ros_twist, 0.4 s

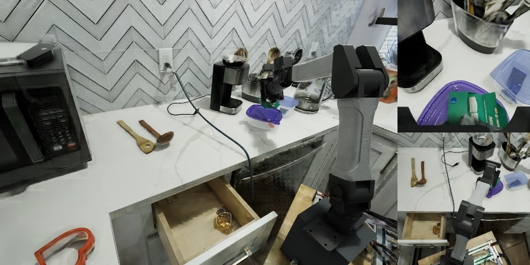R 506 -222 117, 71 -38 -59, -43 -90 8, 45. Camera -73 503 474, 72 -44 -53, -49 -87 5

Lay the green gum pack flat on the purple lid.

twist: {linear: {x: -0.001, y: 0.002, z: 0.002}, angular: {x: 0.00, y: 0.01, z: 0.00}}
gripper: {position: 0.030}
